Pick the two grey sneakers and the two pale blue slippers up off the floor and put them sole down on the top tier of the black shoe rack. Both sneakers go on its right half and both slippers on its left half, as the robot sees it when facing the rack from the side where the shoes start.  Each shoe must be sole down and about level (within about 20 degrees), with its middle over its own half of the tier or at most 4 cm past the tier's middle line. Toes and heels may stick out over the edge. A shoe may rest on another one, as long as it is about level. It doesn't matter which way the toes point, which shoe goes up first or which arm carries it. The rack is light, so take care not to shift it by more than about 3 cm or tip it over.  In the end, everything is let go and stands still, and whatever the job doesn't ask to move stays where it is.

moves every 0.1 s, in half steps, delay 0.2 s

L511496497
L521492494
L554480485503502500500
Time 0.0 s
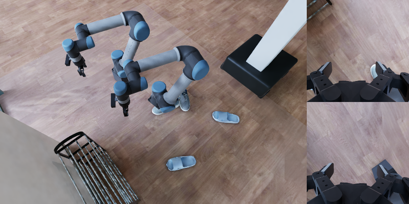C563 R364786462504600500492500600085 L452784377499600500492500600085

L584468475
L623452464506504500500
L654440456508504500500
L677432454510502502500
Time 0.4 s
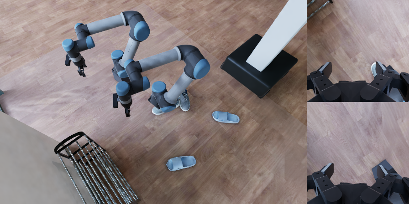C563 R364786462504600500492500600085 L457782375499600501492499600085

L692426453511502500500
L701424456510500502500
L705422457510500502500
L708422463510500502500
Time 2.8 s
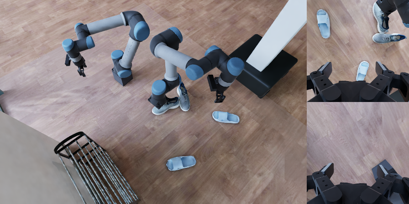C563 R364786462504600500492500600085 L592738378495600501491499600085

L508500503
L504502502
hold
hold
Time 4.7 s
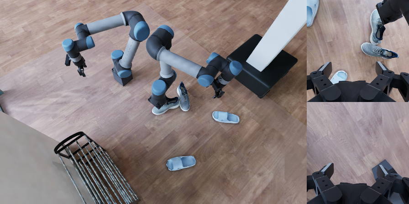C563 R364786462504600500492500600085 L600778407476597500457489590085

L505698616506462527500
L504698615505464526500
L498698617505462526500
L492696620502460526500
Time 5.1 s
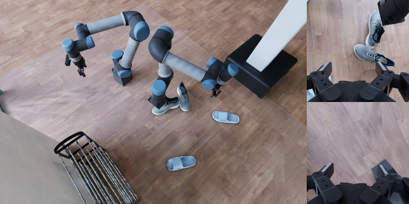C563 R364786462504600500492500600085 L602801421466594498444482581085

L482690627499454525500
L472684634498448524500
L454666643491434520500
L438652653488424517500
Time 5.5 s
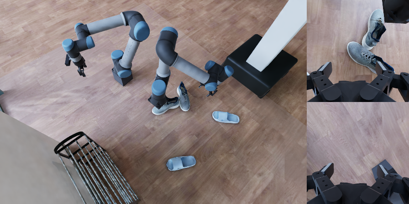C563 R364786462504600500492500600085 L602824435458590493434474570085

L416626659484408509500
L401604663482398504500
L390584651482394498500
L386568638483394494500
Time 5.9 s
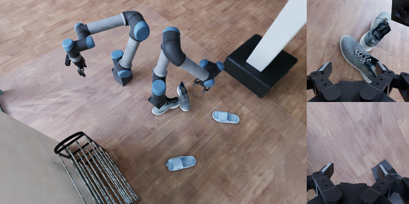C563 R364786462504600500492500600085 L596842453456587475417472549085

L395562607486406491500
L404560579489418491500
L428554546493442493500
L447548520496460496500
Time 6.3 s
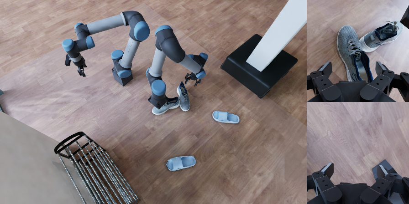C563 R364786462504600500492500600085 L584851470474585454403476511085

L467536506497478497500
L480524499499488499500
L489514497500494500500
L492508497
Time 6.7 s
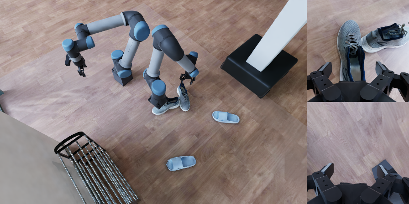C563 R364786462504600500492500600085 L577857475486584448402479493085

L494504497
L494502497
L494502497
L496502498
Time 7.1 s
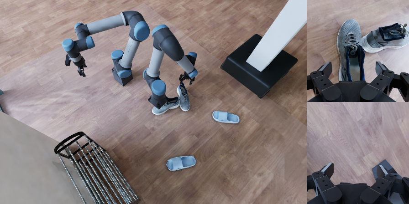C563 R364786462504600500492500600085 L576858475487585448403480491085

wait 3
L497512494
L499522490
L498546477
L497568467
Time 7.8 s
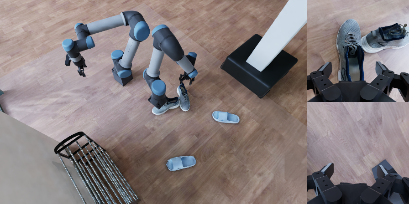C563 R364786462504600500492500600085 L576859474487584448403479491085

L494582456
L491592450499502501500
L491584450
L490574454
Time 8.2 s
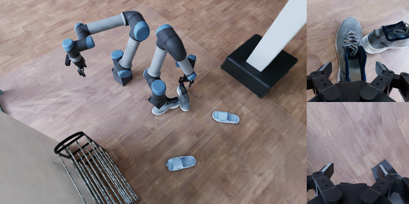C563 R364786462504600500492500600085 L576866471487585448403479490085

L491560462
L492548469
L495532477
L496520484
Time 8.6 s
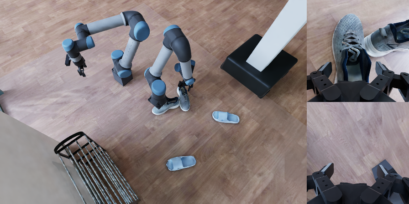C563 R364786462504600500492500600085 L575875466486584448403479491085

L497510491
L497506494
L499502496
hold
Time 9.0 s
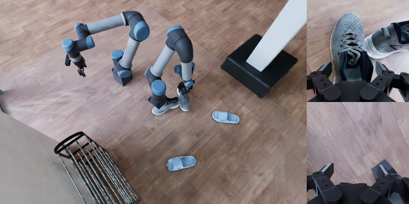C563 R364786462504600500492500600085 L574878464486584448403479491085

hold
hold
L500500497499500499460
L500500497499500499460
L501500499500500500460
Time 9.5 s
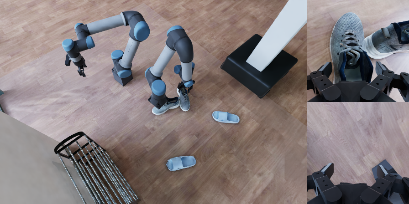C563 R364786462504600500492500600085 L574878464486584448403479491085

hold
L500500500500500500460
L500500500500500500460
L499500501500500500460
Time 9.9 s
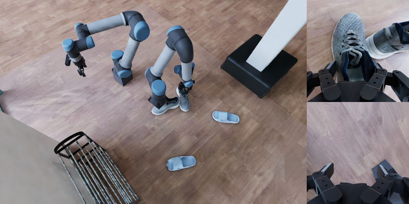C563 R364786462504600500492500600085 L574878464487584448403479491066

L499500501500500500460
L499500501
L500500500
L500500500
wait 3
L500490500
L501480499
L513456488
L526436475500504500490
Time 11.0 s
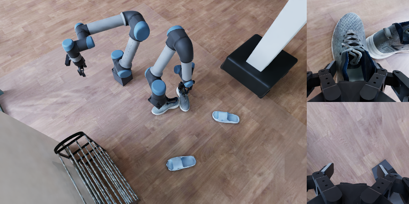C563 R364786462504600500492500600085 L574878464487584448403479491066

L538420444500510500490
L549410418500514500490
L544416404500518500490
L535424398500520500490
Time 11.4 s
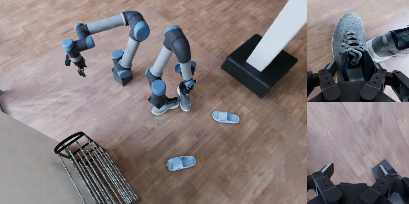C563 R364786462504600500492500600085 L576872461486584448403479493066

L522442413500518497490
L513456430500516497490
L506472453500510497490
L504482472500506500490
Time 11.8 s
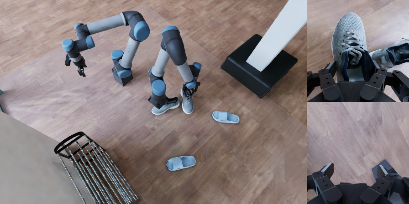C563 R364786462504600500492500600085 L581863449482584449402479500066

L502490484
L502494493
L500496497
L501496499
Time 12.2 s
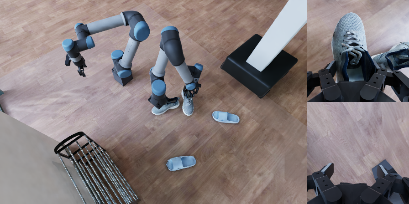C563 R364786462504600500492500600085 L581861445480584450402479503066

L503496500
L503496500
L503496500
L503496500
L503496500
L503496500
L503498500
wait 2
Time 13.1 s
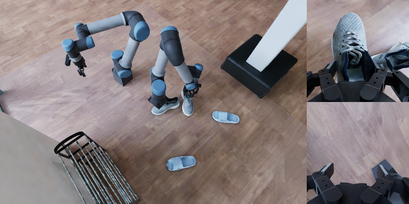C563 R364786462504600500492500600085 L581860445480584450402478503066

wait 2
L499496487500504500490
L494492476500508500490
L482480440500518500490
L470470410500526500490
L451458370500540500490
L435448338500550500490
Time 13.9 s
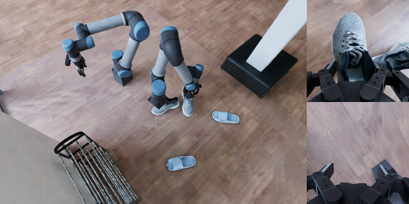C563 R364786462504600500492500600085 L581859442479584450402479507066

L419442318500556500490
L409440308499560501490
L396438306499562501490
L389436307500562503490
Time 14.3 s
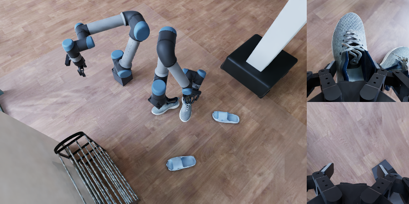C563 R364786462504600500492500600085 L575853424470584455405480525066

L381434313500562503490
L375430315500560503490
L368426322500556503490
L362420328500554503490
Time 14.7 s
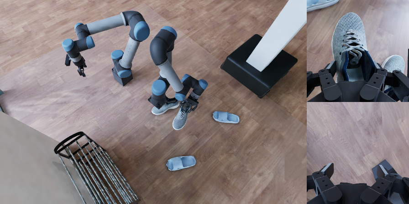C563 R364786462504600500492500600085 L563845400459584464415479548066

L357412338501548501490
L353404345501546501490
L347396356501540501490
L344388364501534501490
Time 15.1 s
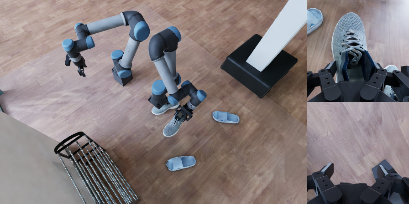C563 R364786462504600500492500600085 L547836379451584474428479566066

L341380378501528501490
L338372387500524500490
L334364401500518500490
L333360411500514500490
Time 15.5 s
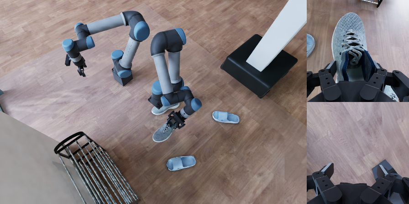C563 R364786462504600500492500600085 L529823362448583482439478576066

L334354423500510500490
L334350432500506500490
L335344442
L336340449499500499490
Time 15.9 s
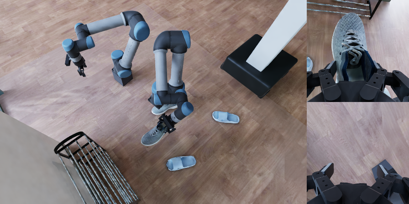C563 R364786462504600500492500600085 L510806350447583486445478580066

L337336459497498500490
L338334466497496500490
L338332472497494500490
L339330476497492500490
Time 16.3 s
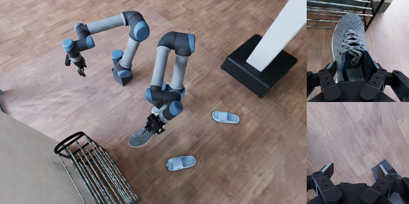C563 R364786462504600500492500600085 L490787343447583486445479581066

L338330477499490501490
L338330477499490501490
L335334471499490501490
L334338467499490501490
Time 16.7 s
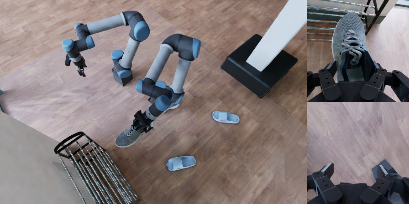C563 R364786462504600500492500600085 L471767340447583483443480580066

L334348459500492500490
L336358452500492500490
L350378449
L366398448
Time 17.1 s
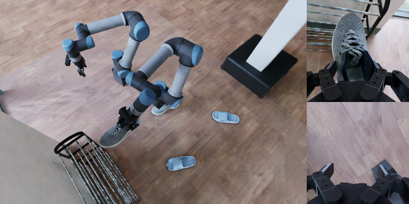C563 R364786462504600500492500600085 L451747336447583481440480577066

L395426456
L422448464
L450470476
L469484485
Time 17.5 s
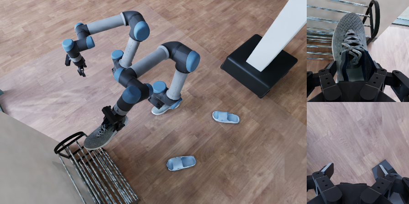C563 R364786462504600500492500600085 L435733330447583480439480576066

L483494491
L492500494
L496502496
L497504497
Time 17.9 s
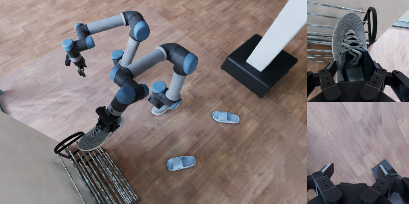C563 R364786462504600500492500600085 L430730328447583480439480576066

L497504497
hold
hold
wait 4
L489502494
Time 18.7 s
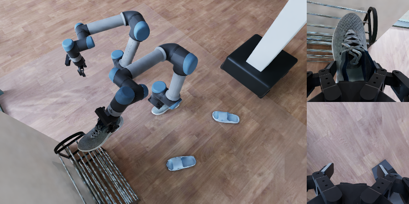C563 R364786462504600500492500600085 L430731328448583480438480576066

L476504487503500500490
L440510469
L408516452
L370530436
L344540422
L342550424
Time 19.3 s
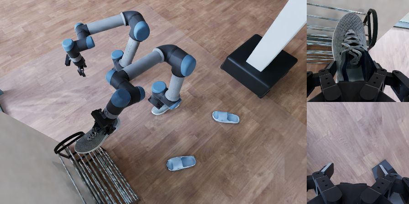C563 R364786462504600500492500600085 L424732324448583481438479576066

L349558431
L381558447500498500490
L408558461
L438552476
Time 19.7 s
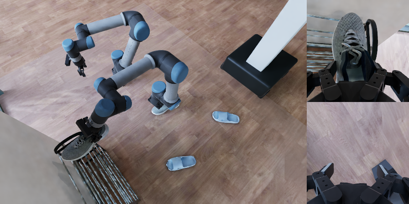C563 R364786462504600500492500600085 L406737316448583481438479576066

L459546483
L476534489
L487524495
L494516497
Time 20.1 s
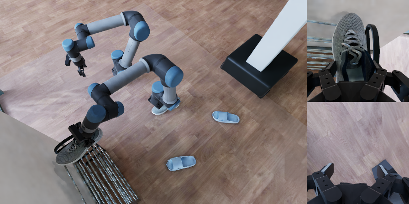C563 R364786462504600500492500600085 L397744312448583480438479575066

L497510500
L500506500
L500506500
L500506500
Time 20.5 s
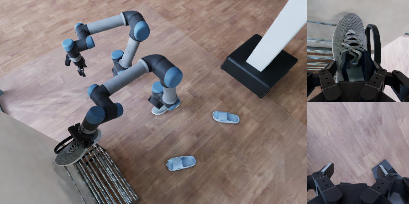C563 R364786462504600500492500600085 L395745311448583480438479575066

L500506500
L500506500
L500504500
L500504500
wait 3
L500502500500500500519
L500502500500500500519
L500500500500500500519
L500500500500500500519
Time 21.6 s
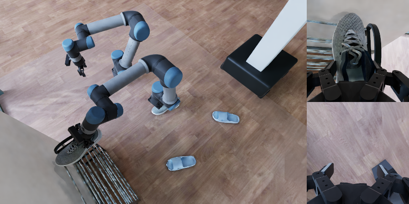C563 R364786462504600500492500600085 L395746311448583480438479575066

L500500500500500500519
L500500500500500500506
hold
hold
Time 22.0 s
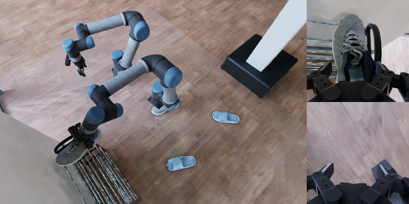C563 R364786462504600500492500600085 L395746311448583480438479575085

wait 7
L508490503
L514478506
L538460519500502500500
L557440531499506501500
L593444561497516503500
L624456587497526503500
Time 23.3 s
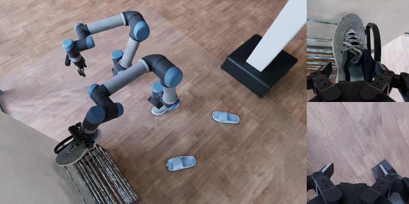C563 R364786462504600500492500600085 L397745312449584481438479575085

L647484612496536504500
L663508629494544503500
L670534636496548504500
L674552638496550504500
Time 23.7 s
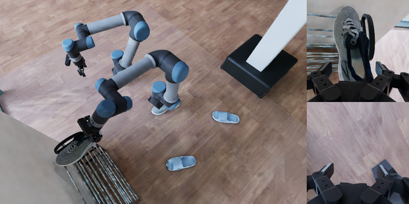C563 R364786462504600500492500600085 L409740321446583485445479581085

L676570634496550507500
L676582628496550507500
L675596618497548508500
L675606609498548510500
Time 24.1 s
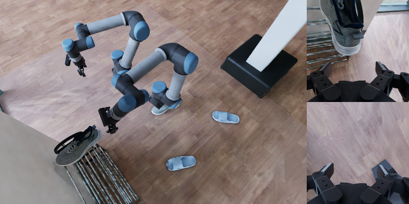C563 R364786462504600500492500600085 L430746337443582495463480591085

L674618597501544510500
L673626590501542510500
L672632580503538511500
L669638574501536513500
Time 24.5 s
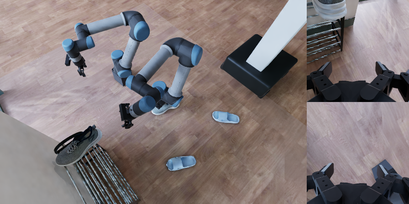C563 R364786462504600500492500600085 L451759350441580506483480596085

L668640570502532514500
L666642568502528514500
L666642571504524516500
L666640574502522517500
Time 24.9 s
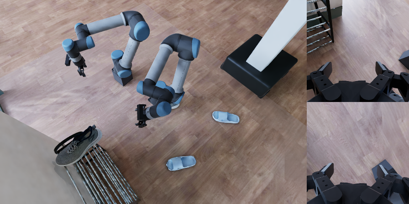C563 R364786462504600500492500600085 L471775359439578517499478598085

L665638581502516517500
L663636585500514517500
L663632594498508518500
L663628599498504518500
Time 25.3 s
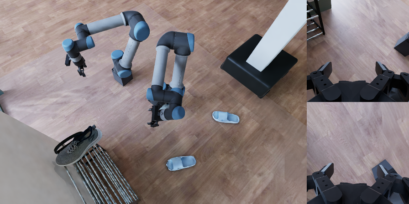C563 R364786462504600500492500600085 L492793367437574524510477597085

L661624606497500520500
L660620613497496520500
L657616622495492521500
L654612627494488520500
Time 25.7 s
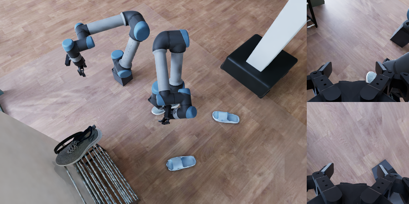C563 R364786462504600500492500600085 L511808378432569525514479597085

L651610636492482521500
L646608640491478520500
L642606647490472521500
L639604652487468521500
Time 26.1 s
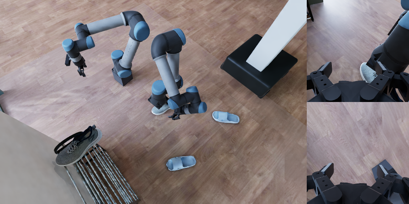C563 R364786462504600500492500600085 L530822393426564520511482598085

L633602658485464519500
L630602661485462519500
L624602663484458518500
L621604666483456517500
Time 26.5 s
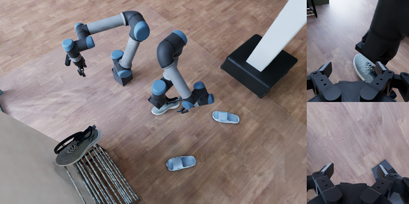C563 R364786462504600500492500600085 L547835410419558508500487599085

L616608666483454517500
L611612670483452514500
L597614661484452512500
L583616655484454509500
